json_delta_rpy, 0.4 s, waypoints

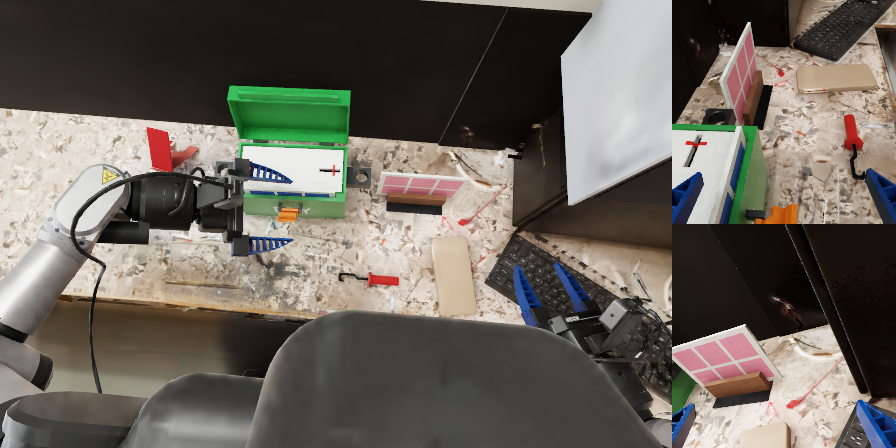R 268 -319 162, 90 35 -27, 20 -87 -46, 97. L 336 124 184, 12 -91 -39, -99 -12 -2, 100. Camera 125 17 914, 26 2 -97, 8 -100 0

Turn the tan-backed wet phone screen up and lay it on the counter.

{"right": {"position": {"x": 11.2, "y": 54.6, "z": -40.1}, "rotation": {"roll": -16.0, "pitch": 22.9, "yaw": -1.7}}, "left": {"position": {"x": -27.0, "y": -9.0, "z": 10.3}, "rotation": {"roll": -9.5, "pitch": -0.7, "yaw": 2.5}}}
